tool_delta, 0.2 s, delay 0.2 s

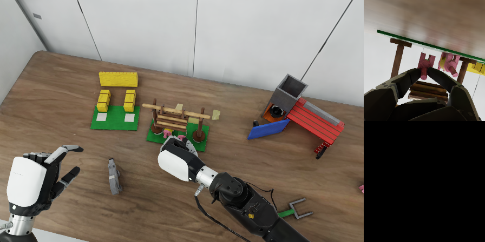R -2 719 328, 15 25 96, -96 25 8, 8, tips -6 141 175, -4 169 169, -12 129 110, -34 125 105, -51 127 109. L -248 599 217, 61 60 52, 25 -76 60, 44, tips 55 123 171, 51 189 164, 41 132 105, 62 129 97, 78 128 96. Camera 764, 0 88 48, 100 0 0

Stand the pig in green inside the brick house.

R510502455501501499492t500500500 L500500500500500500505t500501500i500499500m500500500r500500500l500500500
